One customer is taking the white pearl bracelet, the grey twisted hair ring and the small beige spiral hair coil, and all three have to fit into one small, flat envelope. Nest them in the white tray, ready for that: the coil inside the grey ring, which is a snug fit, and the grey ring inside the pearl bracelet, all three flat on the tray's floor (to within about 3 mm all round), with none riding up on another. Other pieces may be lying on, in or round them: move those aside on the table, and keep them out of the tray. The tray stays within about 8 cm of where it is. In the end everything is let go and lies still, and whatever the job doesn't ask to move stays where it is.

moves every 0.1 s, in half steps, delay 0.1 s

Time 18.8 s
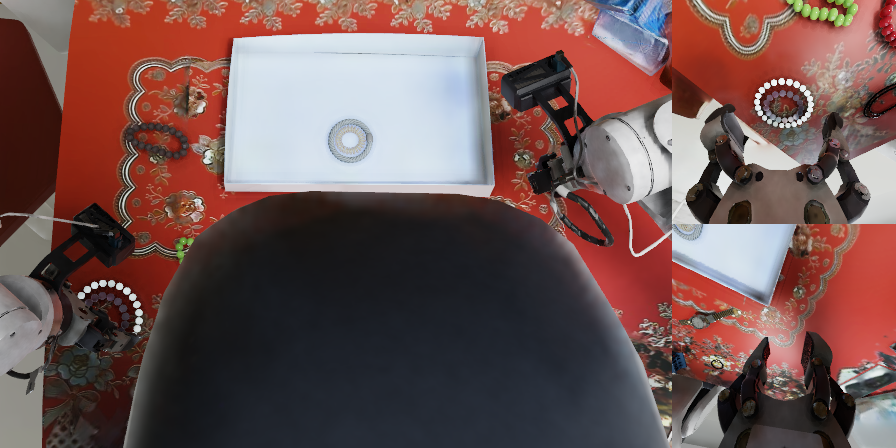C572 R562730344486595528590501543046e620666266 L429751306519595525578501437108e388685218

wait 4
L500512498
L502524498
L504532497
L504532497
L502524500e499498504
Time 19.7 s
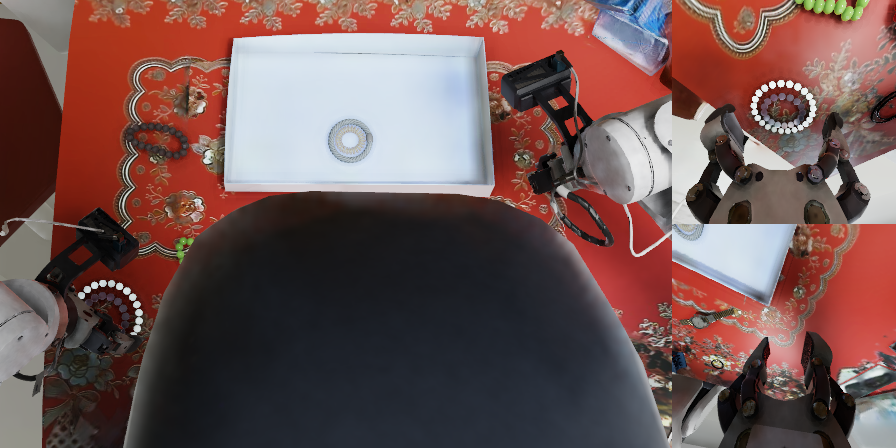C572 R562730344486595528590501543046e620666266 L429756306519595525578501437108e389685218

L502518500e497496505
L498510498500500500495
L498504500500500500495
L498500498500500500492
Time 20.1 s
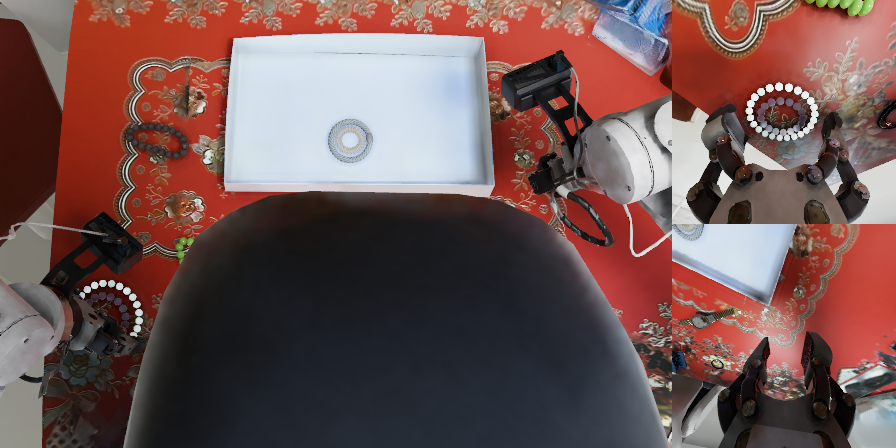C572 R562730344486595528590501543046e620666266 L429759306519595525578500438104e389685219

L498500500500500500492
L500500500500500500492
L500500500500500500492
L500500500500500500492
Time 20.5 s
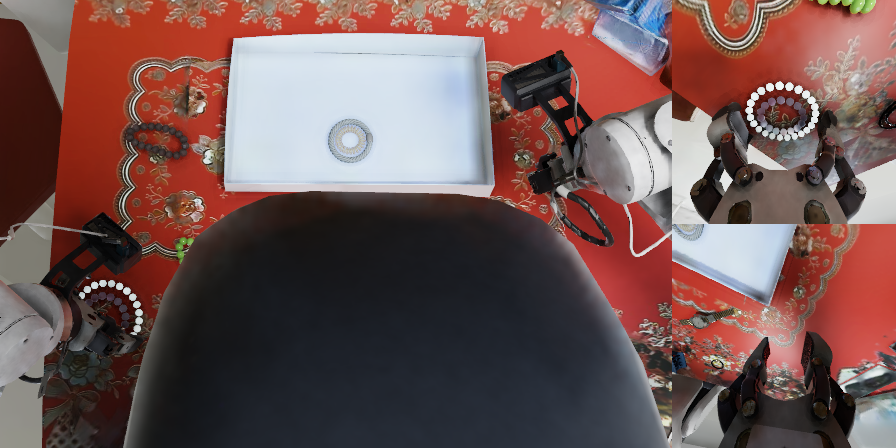C572 R562730344486595528590501543046e620666266 L429759306519595525578500438095e389685218

L500500500500500500492
L500500500500500500492
L500500500500500500495
L500500500500500500495
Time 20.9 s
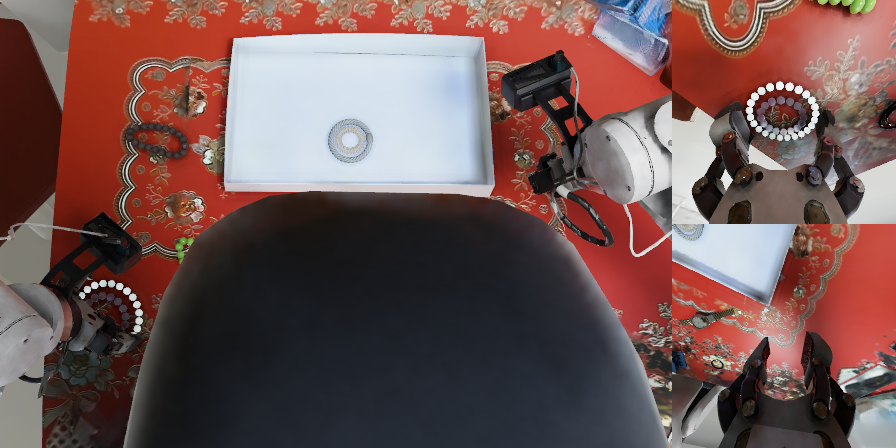C572 R562730344486595528590501543046e620666266 L429759306519595525578500438092e389685218

L500500500500500500506
hold
hold
hold
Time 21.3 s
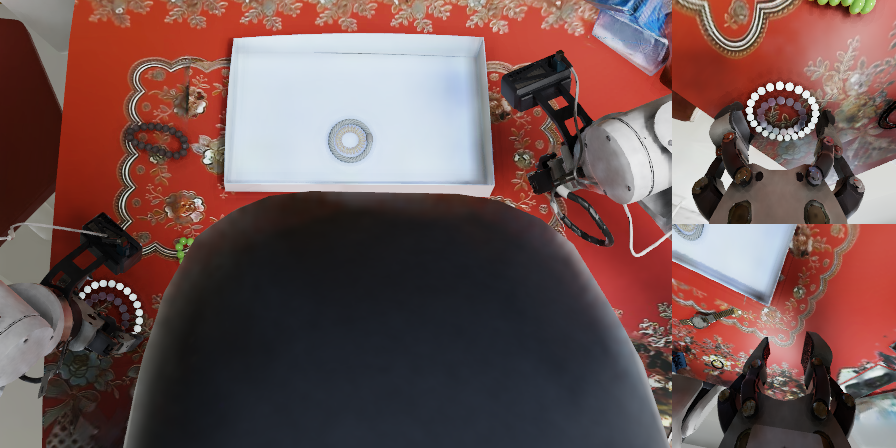C572 R562730344486595528590501543046e620666266 L429759306519595525578500438092e388685218

L500482500
L500464500
L503432506
L507414507
L537418537
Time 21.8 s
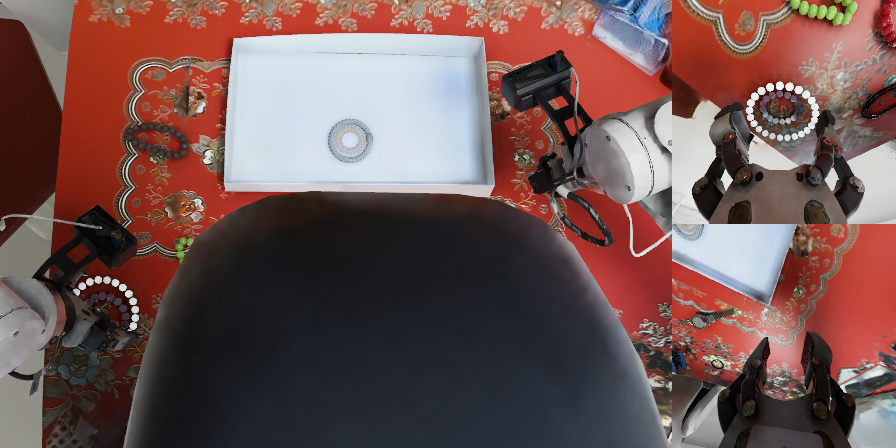C572 R562730344486595528590501543046e620666266 L430750306519595523578499438092e387684221

L567432561e499508591
L598460577e518520613
L596484582
L606496580
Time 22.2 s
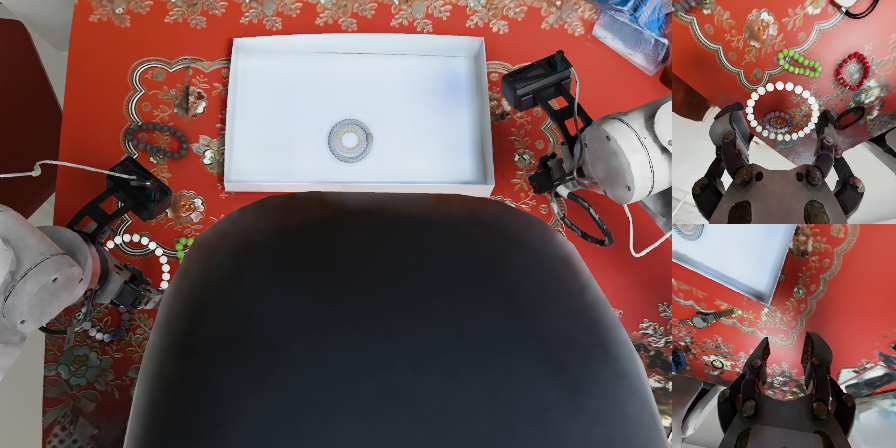C572 R562730344486595528590501543046e620666266 L443740317519595524579500438092e390686236

L606496582e562518613
L604496582e558500613
L598494583
L602496581
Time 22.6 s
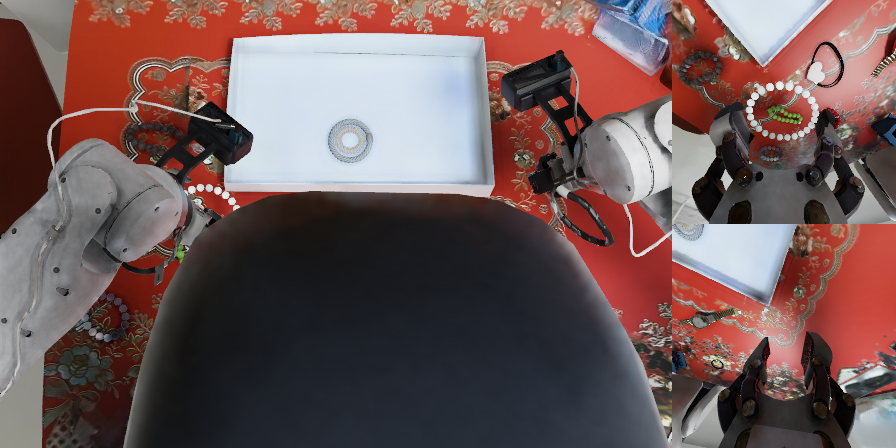C572 R562730344486595528590501543046e620666266 L464739334519595524578500438092e403691258

L602498579
L600498579e577464592
L600496581e577452590
L590498580
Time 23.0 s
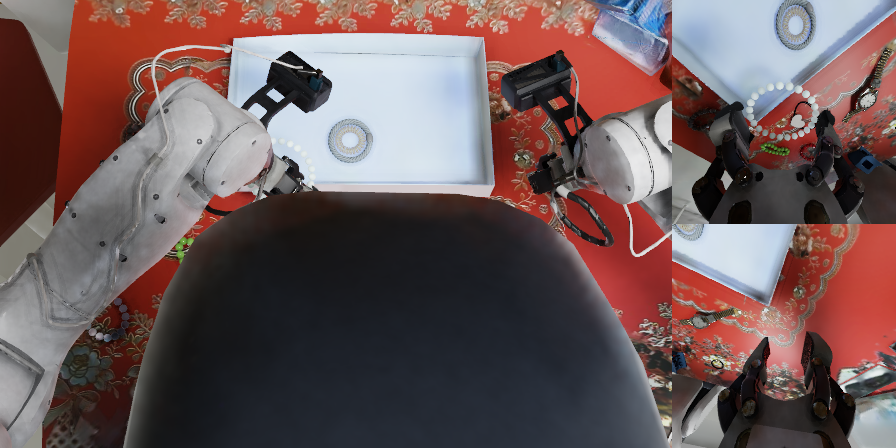C572 R562730344486595528590501543046e620666266 L485740350520595524578499438091e421688275

L591500574
L571522559
L553540547
L526554525
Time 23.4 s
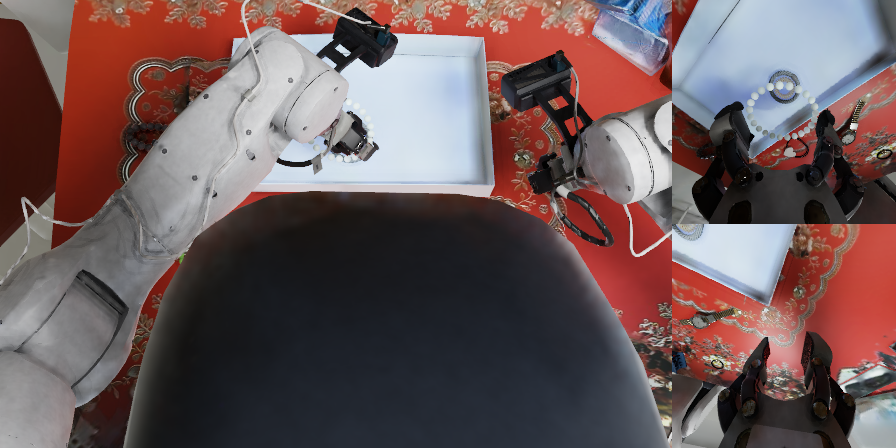C572 R562730344486595528590501543046e620666266 L502742363520595525578500437091e439681286

L512552512
L501542506
L500528502
L498514502
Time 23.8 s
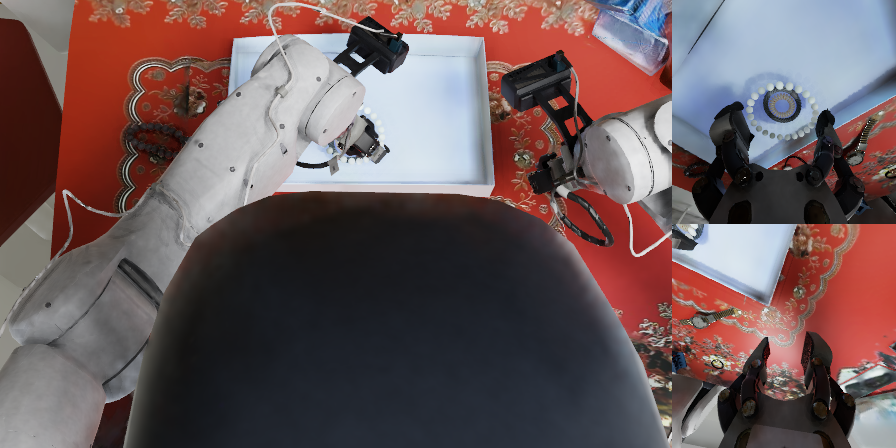C572 R562730344486595528590501543046e620666266 L505752366520595524578500438091e447679287

L500504500
hold
hold
L500510502
L500518502
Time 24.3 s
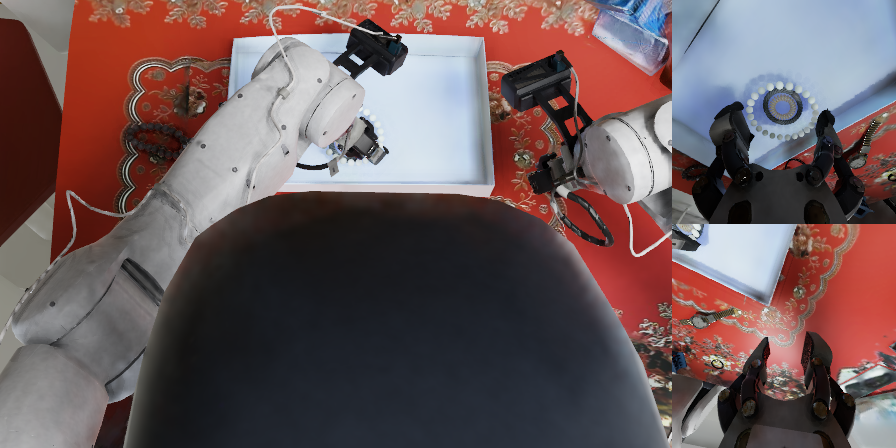C572 R562730344486595528590501543046e620666266 L505753366520595524578500438091e448679287

L498522500
L498522500
L500518498
L500514498
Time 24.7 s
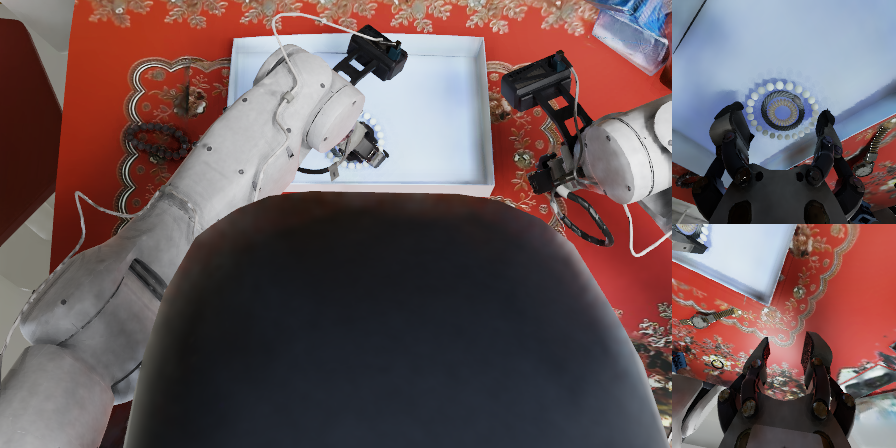C572 R562730344486595528590501543046e620666266 L505757366519595525578500438091e450679287

L500508500
L498504500
hold
hold
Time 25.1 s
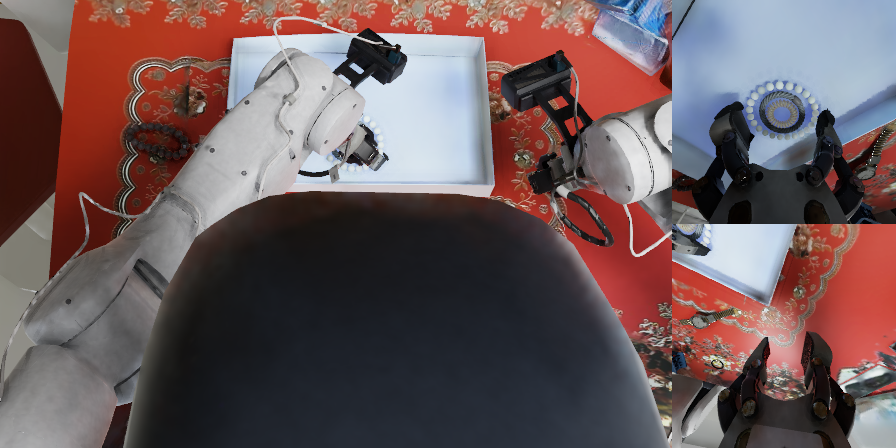C572 R562730344486595528590501543046e620666266 L505758366519595524578500438091e450679287

L500500500500500500514
L500498500500500500512
L498496500500500500508
L498496500
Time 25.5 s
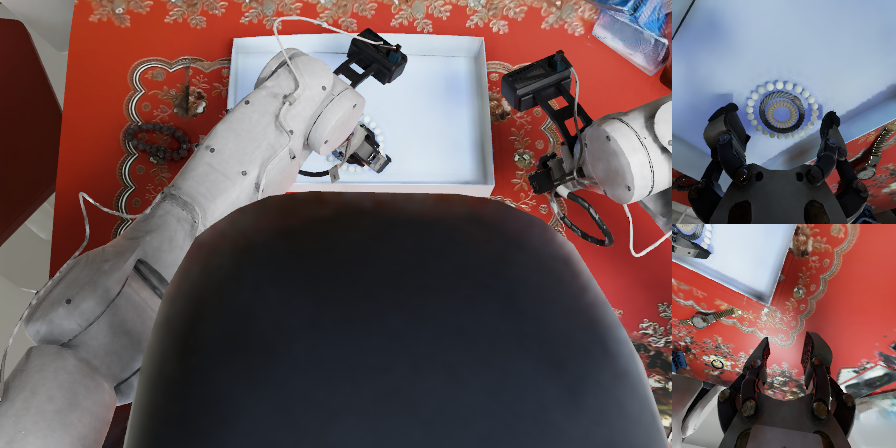C572 R562730344486595528590501543046e620666266 L505758366519595524578500437102e450679287

L496484503
L498472500
L498440502
L494416501
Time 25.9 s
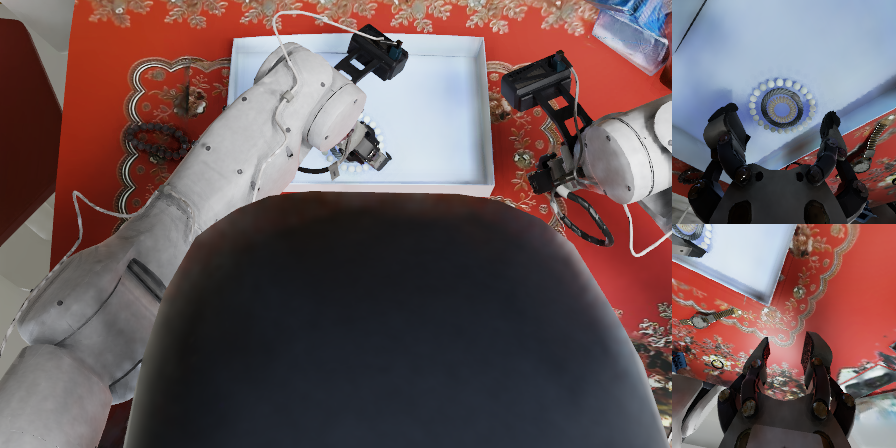C572 R562730344486595528590501543046e620666266 L505752365519595523578500438103e446679287

L475408493
L453412480
L438438472
L437460468
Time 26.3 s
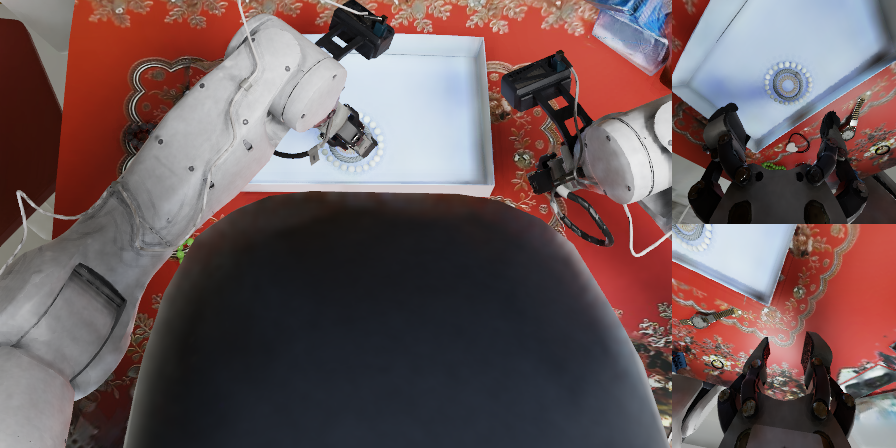C572 R562730344486595528590501543046e620666266 L498736362519595524578500438103e436680287

L443476470e419494487
L452482474e426484492
L462486485
L474490489
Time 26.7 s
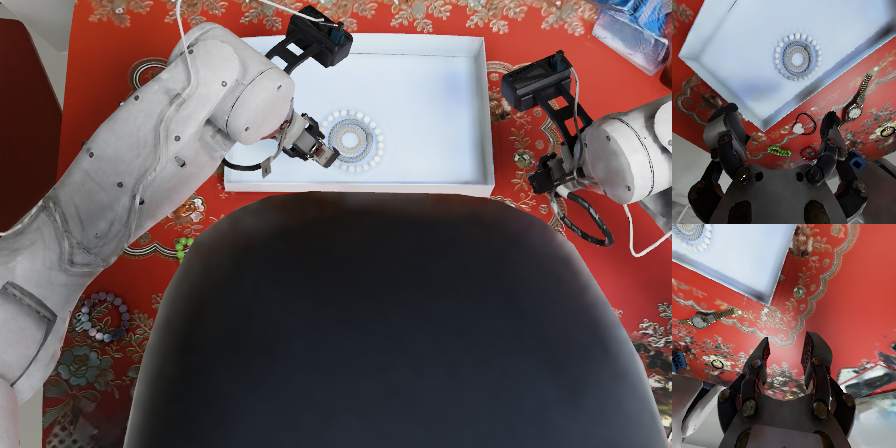C572 R562730344486595528590501543046e620666266 L487731357519595525578500438103e422679284

L489496491
L494500497e486488502
Le488488504
L496498503
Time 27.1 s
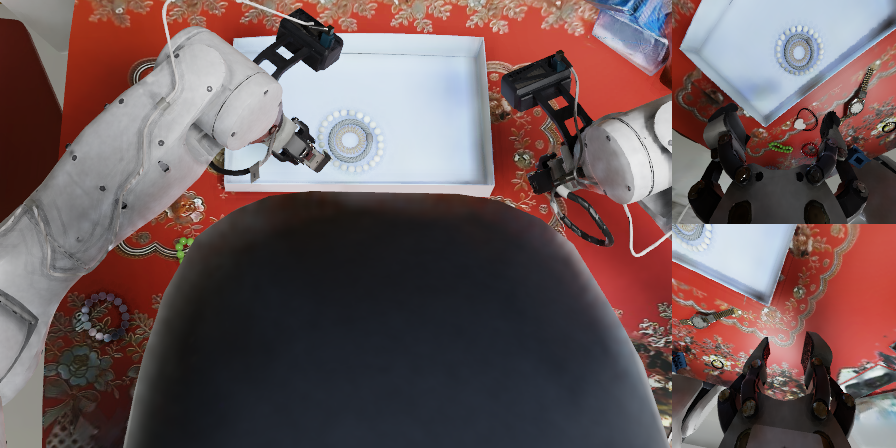C572 R562730344486595528590501543046e620666266 L485731356519595524578500438103e419678284

hold
hold
hold
hold
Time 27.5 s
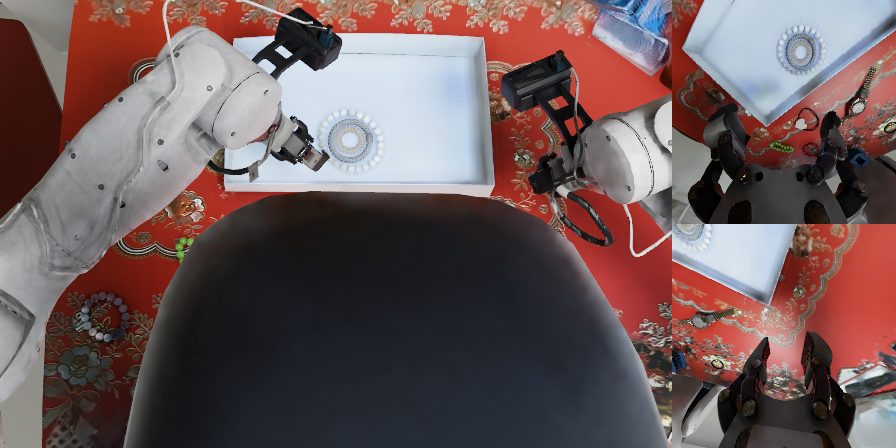C572 R562730344486595528590501543046e620666266 L485730356519595524578500438103e419678284

hold
hold
hold
hold
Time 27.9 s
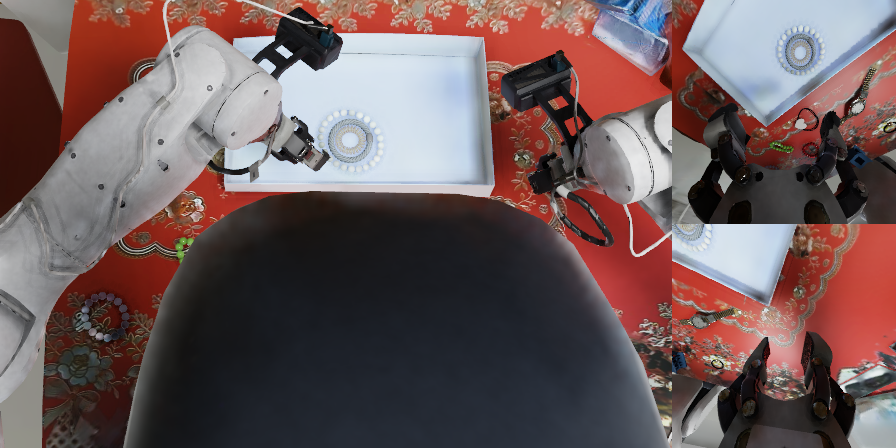C572 R562730344486595528590501543046e620666266 L485730356519595524578500438103e419678284

hold
hold
hold
hold
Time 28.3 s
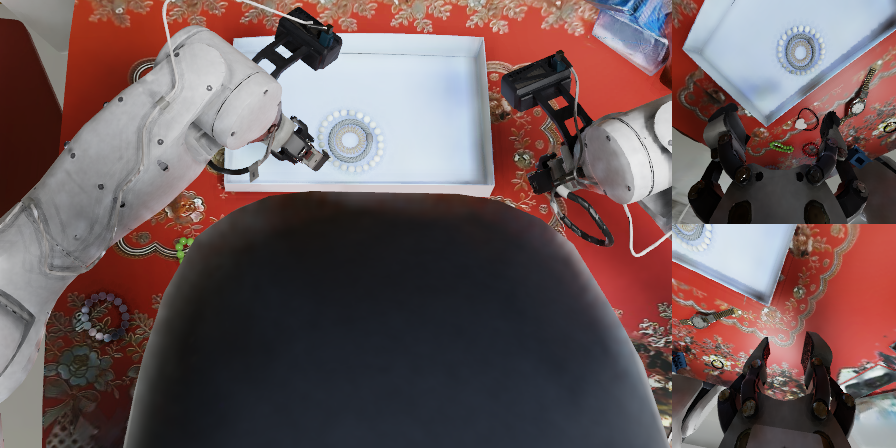C572 R562730344486595528590501543046e620666266 L485730356519595524578500438103e419678284

done
